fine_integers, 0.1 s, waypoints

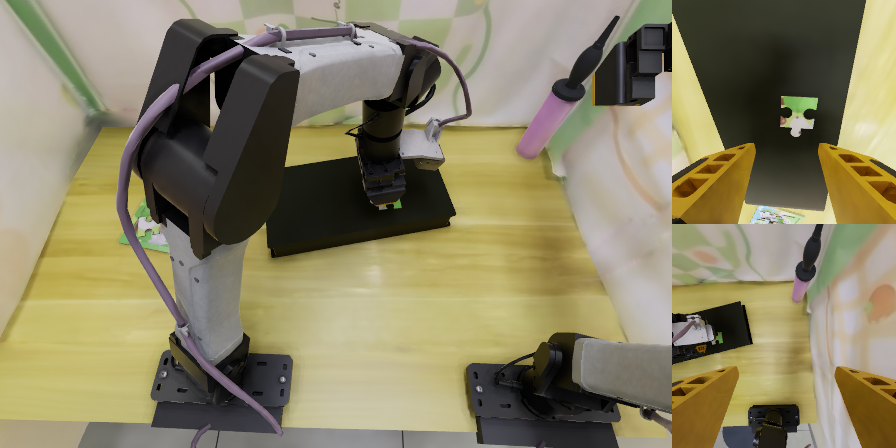R 268 -275 320, 46 -2 -89, -1 -100 1, 94. L 318 3 95, 7 -5 -100, -98 -20 -6, 61. Camera -57 53 576, 51 3 -86, 4 -100 -1
26787,-27543,32000,30342,-134,7465,9400,31832,258,9467,-24256,19880,-1312,6138

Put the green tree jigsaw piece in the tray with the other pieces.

26788,-27542,32009,30341,-132,7470,9400,31187,-729,8869,-23999,20260,-877,6206
